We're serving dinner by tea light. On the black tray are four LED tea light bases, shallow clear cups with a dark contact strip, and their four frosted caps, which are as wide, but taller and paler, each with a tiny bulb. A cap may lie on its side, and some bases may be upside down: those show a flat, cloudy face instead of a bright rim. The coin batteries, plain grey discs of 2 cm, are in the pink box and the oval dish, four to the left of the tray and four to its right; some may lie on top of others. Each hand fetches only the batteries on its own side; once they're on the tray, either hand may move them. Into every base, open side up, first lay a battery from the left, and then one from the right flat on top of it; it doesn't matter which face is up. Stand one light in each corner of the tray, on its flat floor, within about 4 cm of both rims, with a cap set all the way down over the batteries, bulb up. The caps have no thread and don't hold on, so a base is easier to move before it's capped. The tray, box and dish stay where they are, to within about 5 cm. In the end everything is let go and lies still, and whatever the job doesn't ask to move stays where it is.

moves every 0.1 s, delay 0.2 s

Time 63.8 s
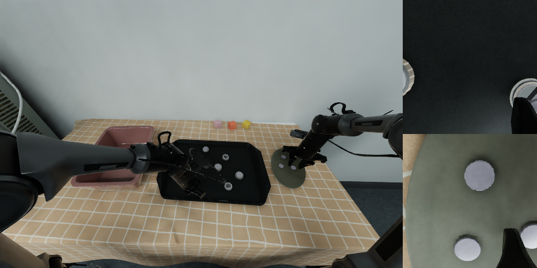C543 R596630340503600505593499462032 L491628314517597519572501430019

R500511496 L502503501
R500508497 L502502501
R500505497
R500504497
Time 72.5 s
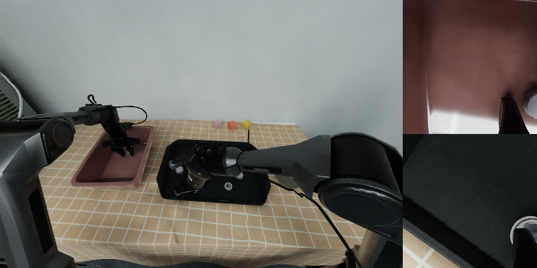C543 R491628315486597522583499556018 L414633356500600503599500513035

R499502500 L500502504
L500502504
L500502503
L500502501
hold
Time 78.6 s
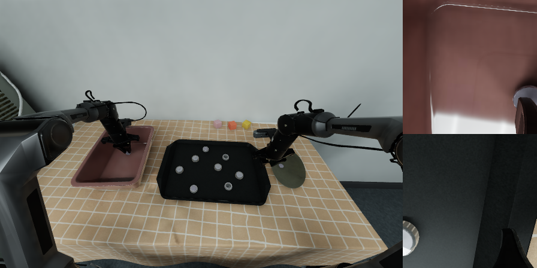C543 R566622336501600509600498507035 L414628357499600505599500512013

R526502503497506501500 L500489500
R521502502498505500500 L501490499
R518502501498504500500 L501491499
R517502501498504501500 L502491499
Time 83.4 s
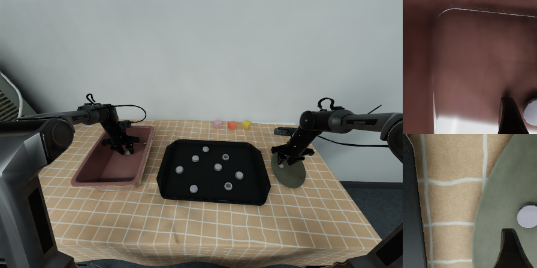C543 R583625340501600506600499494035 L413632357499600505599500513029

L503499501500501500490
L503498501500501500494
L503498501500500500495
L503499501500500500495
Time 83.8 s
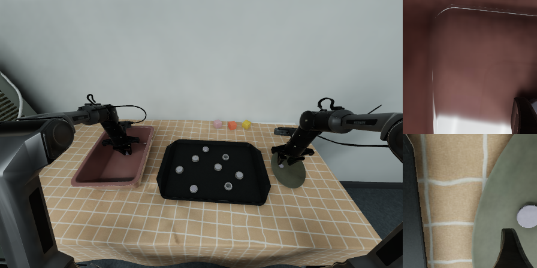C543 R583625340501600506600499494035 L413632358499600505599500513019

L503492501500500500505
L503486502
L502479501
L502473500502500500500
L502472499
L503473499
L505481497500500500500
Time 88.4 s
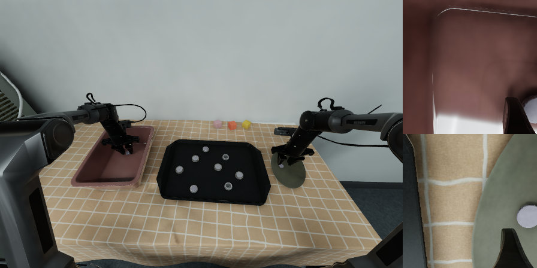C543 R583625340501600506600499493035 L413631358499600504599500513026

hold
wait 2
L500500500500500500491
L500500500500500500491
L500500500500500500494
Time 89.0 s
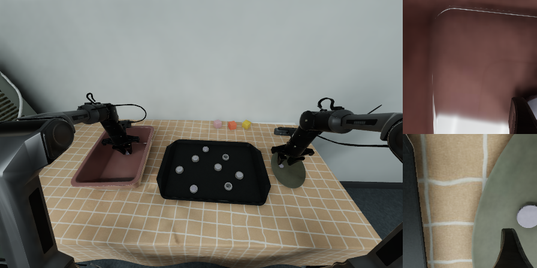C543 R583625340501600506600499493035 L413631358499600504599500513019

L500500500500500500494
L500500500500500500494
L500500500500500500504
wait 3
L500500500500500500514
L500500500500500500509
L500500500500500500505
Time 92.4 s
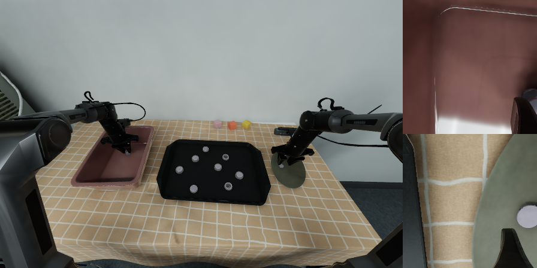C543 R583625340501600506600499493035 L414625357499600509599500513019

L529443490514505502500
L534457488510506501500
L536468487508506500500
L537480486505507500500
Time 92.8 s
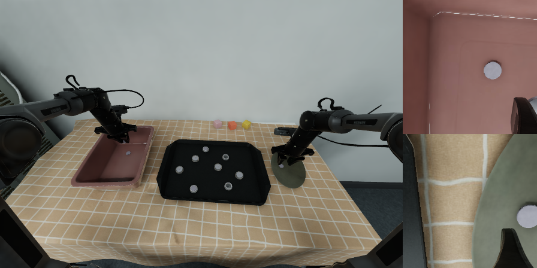C543 R583625340501600506600499493035 L421607355498597523600500508019

L538486485503508500500
L539492485502509500500
L539496484501509500500
L539499484501509500500
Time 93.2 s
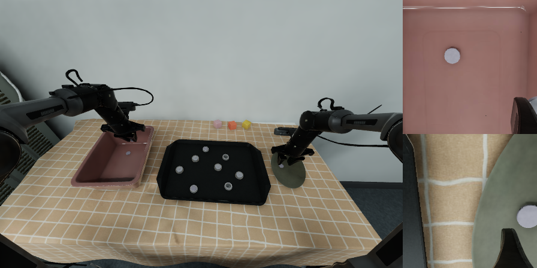C543 R583625340501600506600499493035 L435603349501597526600500498019

L539501484500509500500
L539502485500509500500
L539502485500509500500
L539502485501510500500
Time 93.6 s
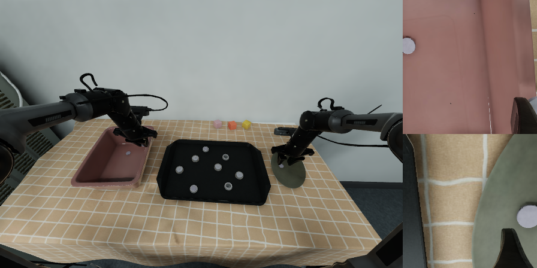C543 R583625340501600506600499493035 L446605344503597524599500488019

L539502484501510500500
L539503484501510501500
L539505484500510501500
L539504484500510500500
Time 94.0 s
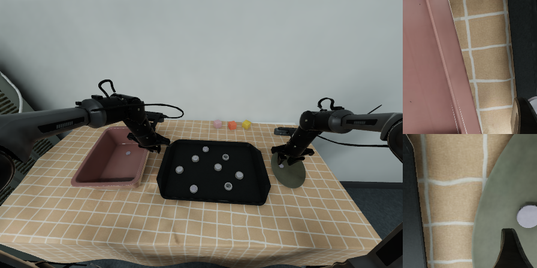C543 R583625340501600506600499493035 L458607339505597522597500477019

L539505484500510500500
L539506485500510500500
L540506485500510500500
L540506485501510500500
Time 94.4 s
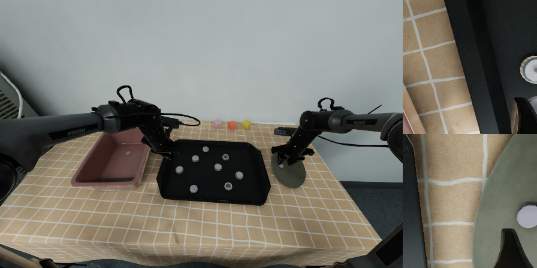C543 R583625340501600506600499493035 L471609333508597521594500465019

L540505485501510500500
L541505486501509500500
L541504487502509499500
L542503487502509499500
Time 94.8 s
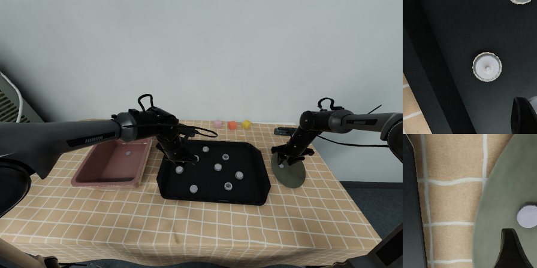C543 R583625340501600506600499493035 L483612327509598519589500454019

L542503487502509498500
L542503487502509498500
L542503487502509498500
L543503486502509498500
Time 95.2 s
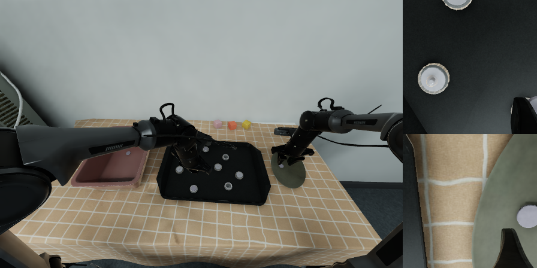C543 R583625340501600506600499493035 L495615322512598518583500445019

L543503486503509498500
L542503486503508498500
L539502487502507497500
L528500492502505498500
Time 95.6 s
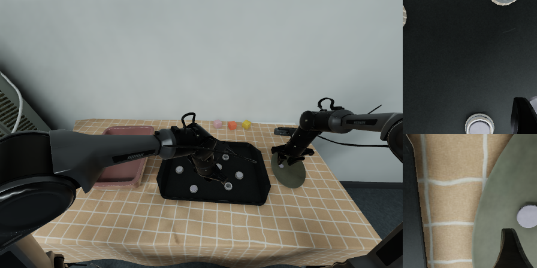C543 R583625340501600506600499493035 L508618317514597518577500436019

L524500493502504498500
L523500493502503498500
L520499494502503498500
L519499495501502498500
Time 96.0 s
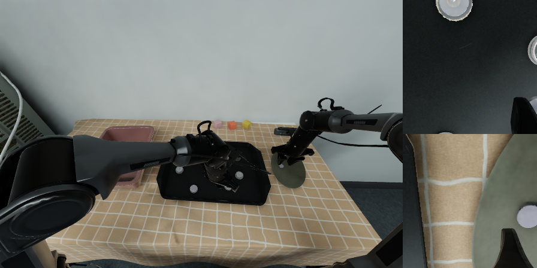C543 R583625340501600506600499493035 L515619314516597517574500432019

L517499496501502498500
L515499497
L512498497
L508498501
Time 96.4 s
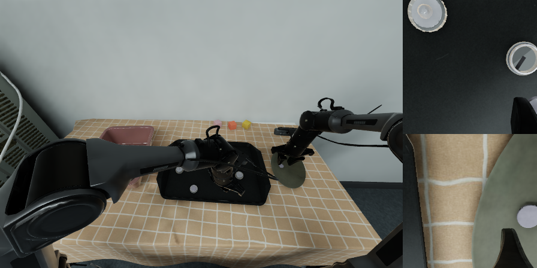C543 R583625340501600506600499493035 L519621312517597517572500430019

L505499504
L504501506
L503502508
L502501507
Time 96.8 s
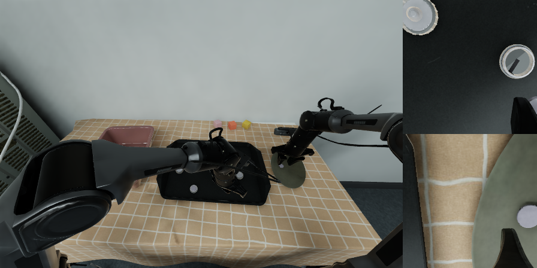C543 R583625340501600506600499493035 L520622313517597517572500430019

L502499505
L503497503
L503497502
L503497501
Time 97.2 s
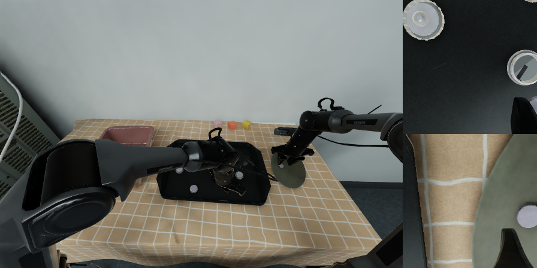C543 R583625340501600506600499493035 L520623314517597518572500430019

L503497501
L503497501
L503497501
L502498501
L502499500
L501499500
hold
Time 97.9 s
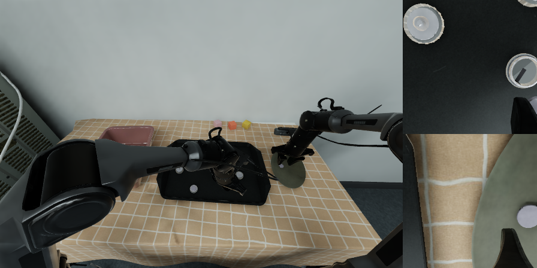C543 R583625340501600506600499493035 L521622314518597518572500430019

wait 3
R501506503 L504507503
R502510505 L507512506
R502512507 L508516507
R503509509502500500500 L507514507
R502507508503500500500 L505509506
R502506507503500500500 L503505505
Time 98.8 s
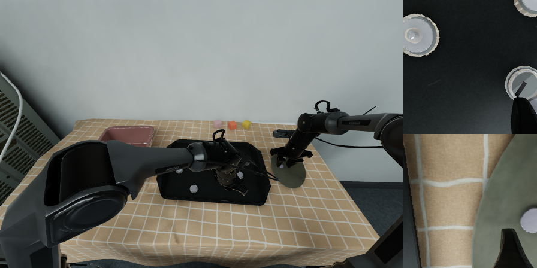C543 R583629340501600503600499493035 L523626316518597518572500430019

R501507505 L502504504
R501509502 L501504503
R501509501 L501504503
R501509501 L501504503
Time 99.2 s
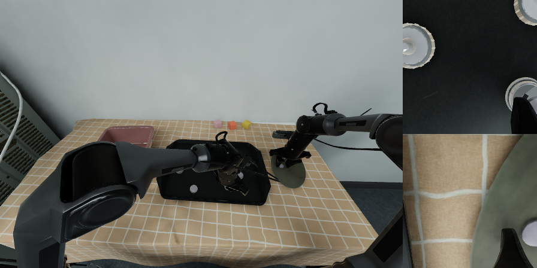C543 R584631341501600504600499493035 L524628317518597518572500430019

R500506502 L500502503
R500504502 L500501503
R500504502 L499501502
R500504502 L499501502
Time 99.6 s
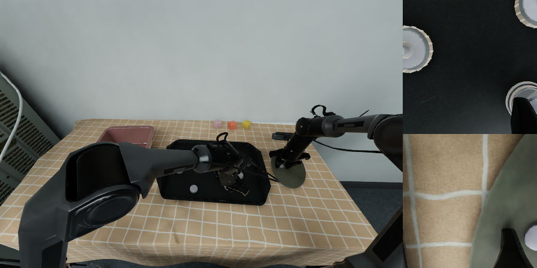C543 R584632341501600505600499493035 L525628317518597518572500430019

R500505502 L499501502
R500504502
R500504502
R500505502
R500504502
R500504501
R500504501501500500486 L500500498500501501514
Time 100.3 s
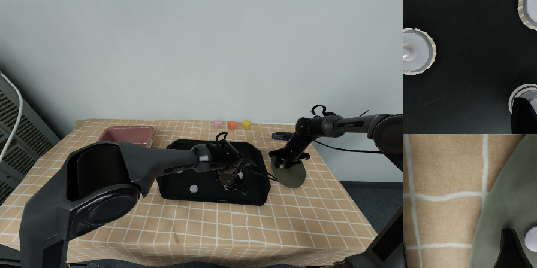C543 R584632341501600505600499493035 L524629317518597518572500430019

R500504501500500500486 L500501497500501502513
R501504500500500500484 L500494497500501501508
R501504498499499500491 L500487497
R501496499500499499494 L496474498501502499500
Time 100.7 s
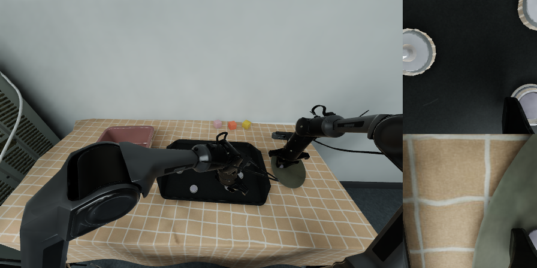C543 R583632342500600507600500493019 L525628317518597518572500430031

R502489500500499499495 L493462500503504498500
R501489500500500500495 L485456503504504497500
R501491501500500500505 L475459504503503498500
R502491502 L475472502
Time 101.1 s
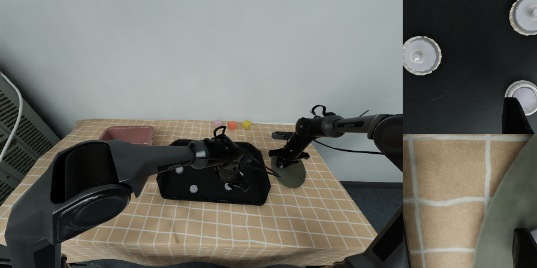C543 R583632341500600506600500493019 L523617319522595522569501427031

R502491503 L471480504501501501500
R501491503 L467483505
R499483503504499499500 L462485506500500503500
R496477502506498499500 L460486507500499503500
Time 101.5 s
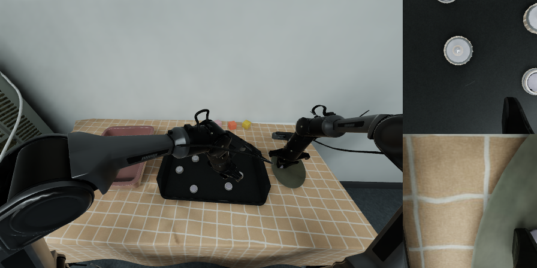C543 R584632341500600505600500493019 L516611321523594524568502426031

R491475500507496499500 L458490508499499504505
R487478495506495499500 L457493508498499504505
R482482491505494499500 L457496508498499504500
R479485490505493499500 L457497507498499504500
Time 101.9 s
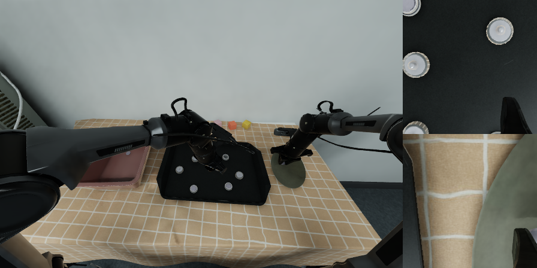C543 R582625341500599511600500494019 L503606326520595525569505427035

R478488490504492499500 L458498507497499505500
R477491491504492500500 L458499507497499505500
R477492492504492500500 L458499507497499504500
R477493492504491500500 L458499507497499504500
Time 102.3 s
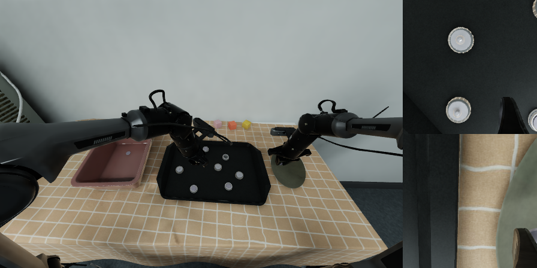C543 R576622337500599514600500502019 L490605331516596525569507428035

R476494492504491500500 L459499507497499503500
R475495491504491500500 L459499507497499503500
R475495491504491500500 L459499506497498503500
R475496491504491500500 L459498506497498503500
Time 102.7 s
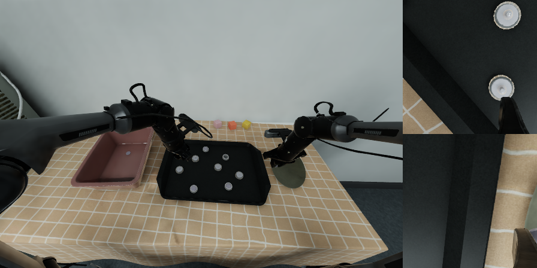C543 R569620333498599516599500511019 L477605336512596524570508429035

R476496491504491500500 L460497506497498502500
R476497491504490500500 L460497507498499502500
R476497491504490500500 L461498507497499502500
R476498491504490501500 L461499507497498502500
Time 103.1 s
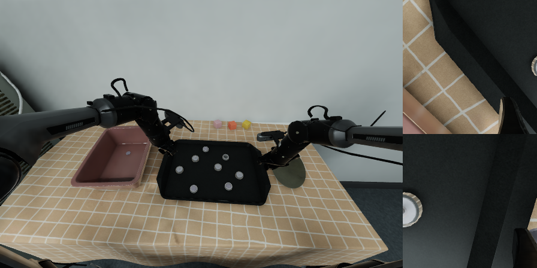C543 R561620330496598518598500520019 L464605340509597523572510431035

R476498491504490501500 L461499508497498502500
R476498491504490501500 L462499509498498501500
R474498491503490501500 L462499509
R474498491503490501500 L463500509497498501500
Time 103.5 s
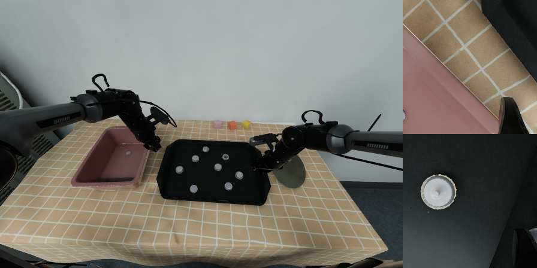C543 R554620326494598519595500530019 L450604344507597523573511433035

R474498491503490501500 L463500510497498501500
R475498490504490501500 L463501509497498501500
R475498490504490501500 L463503509
R475498490504490501500 L463504509497499500500
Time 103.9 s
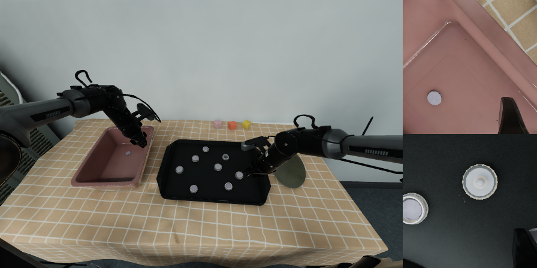C543 R546620323491598520591500540019 L437604349505597522575512434035

R476498491503490501500 L464508509497499500500
R476498491503490502500 L465510509496499500500
R477499491503491501500 L467515508495499499500
R478500490502491501500 L468519507494499499500
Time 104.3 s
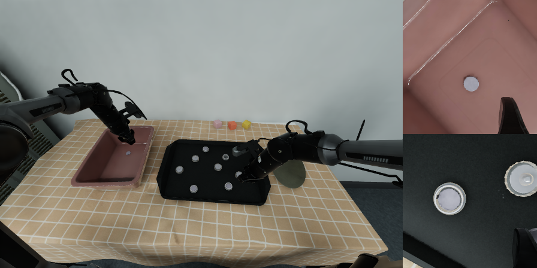C543 R539620319488597520587500550019 L424606353503598522575512435035

R480500491502492501500 L473524505493500498500
R483500493502493501500 L479527504492501498500
R487501495502496501500 L488520501494502498500
R488500496502496501500 L494519499494502498500
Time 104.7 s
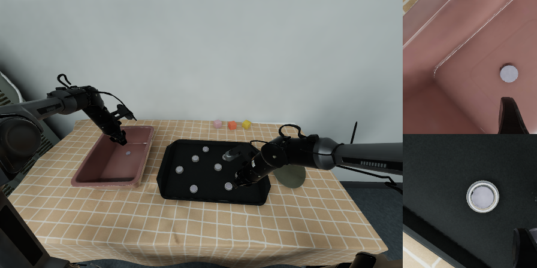C543 R533620316486597521582500557019 L413613357503599517576509436035

R488500497502496501500 L498517498494502498500
R490500498501496501500 L500515498495502498500
R490501498501497501500 L501514496495502498500
R491501498501497501500 L502512496495502498500
